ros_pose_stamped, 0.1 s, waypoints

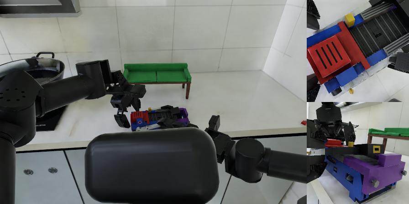R 522 -60 50, 70 69 -17, -2 -22 -98, 12. L 609 50 16, 10 -33 -94, -86 45 -25, 80. Camera -67 20 562, 83 -7 -55, -8 -100 0
right_pose: {position: {x: 0.5222, y: -0.0601, z: 0.0496}, orientation: {x: -0.724, y: 0.243, z: -0.289, w: 0.577}}
right_gripper: {position: 0.0125}
left_pose: {position: {x: 0.6091, y: 0.0496, z: 0.0160}, orientation: {x: 0.497, y: -0.850, z: 0.169, w: 0.040}}
left_gripper: {position: 0.0797}

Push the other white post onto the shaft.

right_pose: {position: {x: 0.5177, y: -0.0658, z: 0.0516}, orientation: {x: -0.724, y: 0.242, z: -0.291, w: 0.577}}
right_gripper: {position: 0.0246}
left_pose: {position: {x: 0.6194, y: 0.0538, z: 0.0260}, orientation: {x: 0.502, y: -0.846, z: 0.175, w: 0.041}}
left_gripper: {position: 0.0801}
